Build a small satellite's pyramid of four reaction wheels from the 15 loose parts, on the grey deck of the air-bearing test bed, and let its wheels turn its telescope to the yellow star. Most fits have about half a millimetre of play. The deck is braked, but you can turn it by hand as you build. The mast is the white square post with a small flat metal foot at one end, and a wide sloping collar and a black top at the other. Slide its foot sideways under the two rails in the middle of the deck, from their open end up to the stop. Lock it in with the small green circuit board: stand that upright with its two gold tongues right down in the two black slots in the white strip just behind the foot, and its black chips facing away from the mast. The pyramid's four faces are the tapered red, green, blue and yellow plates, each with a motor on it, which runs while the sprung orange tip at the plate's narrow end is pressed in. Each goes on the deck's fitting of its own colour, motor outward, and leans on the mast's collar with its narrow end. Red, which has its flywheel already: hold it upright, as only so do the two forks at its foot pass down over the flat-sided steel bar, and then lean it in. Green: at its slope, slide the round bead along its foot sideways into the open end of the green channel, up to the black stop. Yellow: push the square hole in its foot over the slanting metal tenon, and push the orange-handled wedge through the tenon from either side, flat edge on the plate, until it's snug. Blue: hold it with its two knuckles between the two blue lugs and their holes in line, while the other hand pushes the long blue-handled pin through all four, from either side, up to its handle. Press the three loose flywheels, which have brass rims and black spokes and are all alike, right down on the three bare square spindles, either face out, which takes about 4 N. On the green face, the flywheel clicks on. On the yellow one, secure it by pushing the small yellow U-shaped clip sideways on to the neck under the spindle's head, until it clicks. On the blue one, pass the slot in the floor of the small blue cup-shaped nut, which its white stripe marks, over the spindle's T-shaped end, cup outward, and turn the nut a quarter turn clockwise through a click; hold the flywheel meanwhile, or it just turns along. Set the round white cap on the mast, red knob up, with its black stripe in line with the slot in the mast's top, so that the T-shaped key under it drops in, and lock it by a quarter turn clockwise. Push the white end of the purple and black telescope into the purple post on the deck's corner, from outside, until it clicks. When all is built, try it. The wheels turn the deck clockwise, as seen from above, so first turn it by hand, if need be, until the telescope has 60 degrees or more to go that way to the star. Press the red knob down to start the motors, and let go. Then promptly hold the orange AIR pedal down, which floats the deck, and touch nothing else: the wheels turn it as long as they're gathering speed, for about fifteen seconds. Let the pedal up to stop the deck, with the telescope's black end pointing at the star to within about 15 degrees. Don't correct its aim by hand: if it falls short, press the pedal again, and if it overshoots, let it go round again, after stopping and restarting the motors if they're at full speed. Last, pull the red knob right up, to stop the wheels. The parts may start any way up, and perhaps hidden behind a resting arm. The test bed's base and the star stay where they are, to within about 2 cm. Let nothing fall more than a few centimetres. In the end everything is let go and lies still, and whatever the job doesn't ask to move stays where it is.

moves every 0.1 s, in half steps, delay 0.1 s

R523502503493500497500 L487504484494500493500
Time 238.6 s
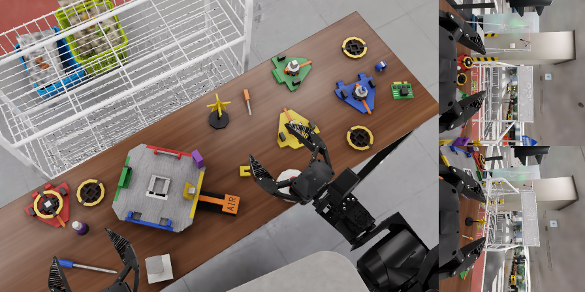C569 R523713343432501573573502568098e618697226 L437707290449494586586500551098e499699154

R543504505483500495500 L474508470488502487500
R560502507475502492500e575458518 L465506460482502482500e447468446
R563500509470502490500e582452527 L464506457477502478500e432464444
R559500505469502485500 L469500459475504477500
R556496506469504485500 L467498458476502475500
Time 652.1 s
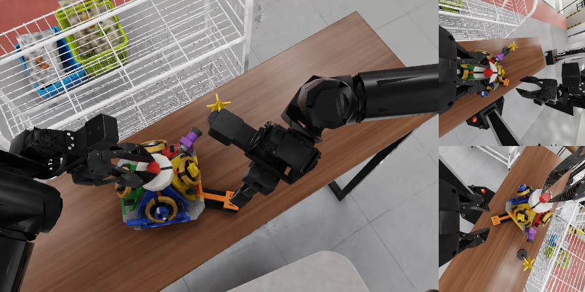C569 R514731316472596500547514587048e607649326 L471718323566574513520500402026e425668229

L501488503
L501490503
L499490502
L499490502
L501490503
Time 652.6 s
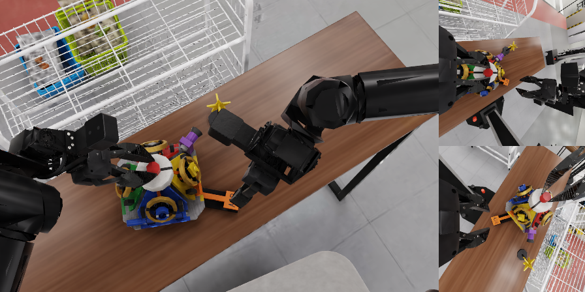C569 R514731316472596500547514587048e607649326 L471717323566574513520500402026e425668229

L501490503
L499492502
L499494502
L499494502
L501494503
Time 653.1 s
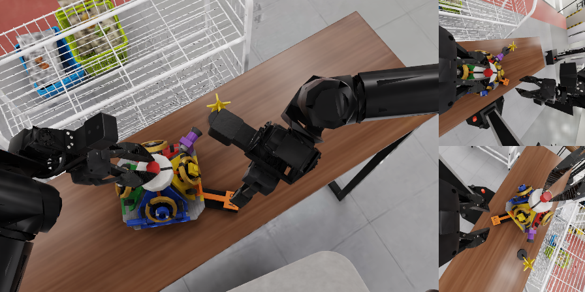C569 R514731316472596500547514587048e607649326 L471717323566574513520500402026e425668229

L501494503
L499494502
L499496502
L501496503
L501496503
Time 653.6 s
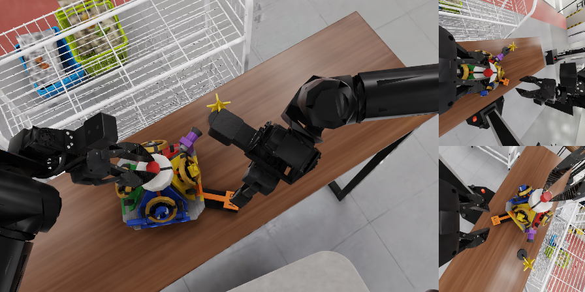C569 R514731316472596500547514587048e607649326 L471717323566574513520500402026e424667229

L502496501
L502496501
L502496501
L500496500
hold
hold
hold
L501496503
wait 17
L501498503500502500517
L501498503500502500517
L496512500498498504514
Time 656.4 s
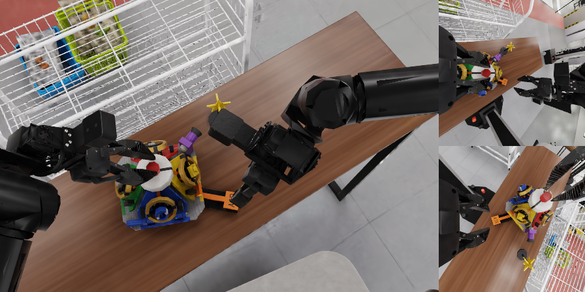C569 R514731316472596500547514587048e607649326 L472713324567573514518502402031e424667229

L495538487492496503506
L495526491
L497514497
L496508498
L498506499
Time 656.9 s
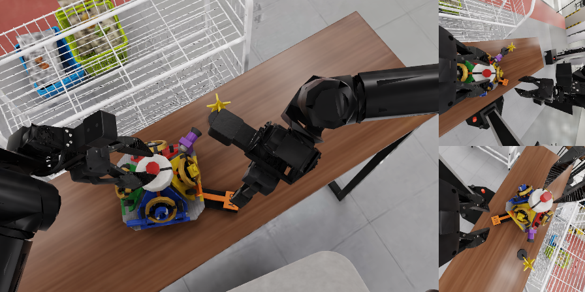C569 R514731316472596500547514587048e607649326 L472715324566574513519500402041e424667229

L500486500
L500468500
L500450500
L500446500
L500448500
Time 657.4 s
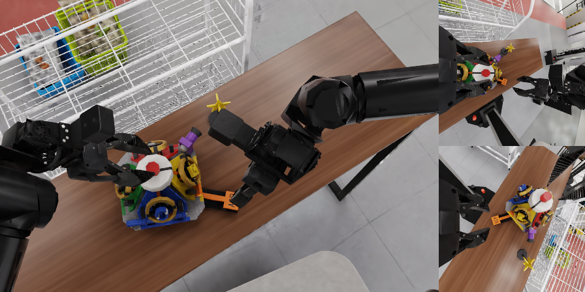C569 R514731316473596500547514587048e607649326 L471710324566574513520500402041e424665229

L502450501
L500470500
L500488500
L501498498
hold
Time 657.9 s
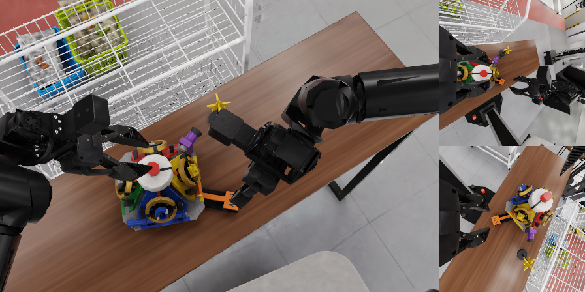C569 R514731316473596500547514587048e607649326 L471702324566574513520500402041e423662230

hold
hold
hold
hold
hold
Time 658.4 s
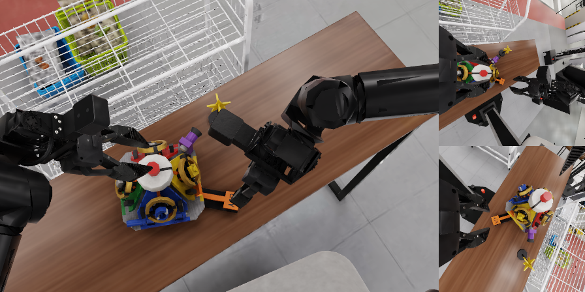C569 R514731316473596500547514587048e607649326 L471702324566574513519500402041e423662230

hold
hold
hold
hold
hold
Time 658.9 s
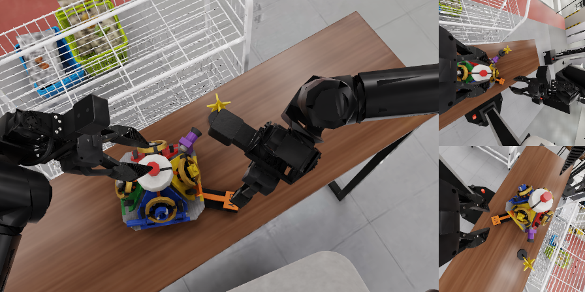C569 R514731316473596500547514587048e607649326 L471702324566574513519500402041e423662230

done
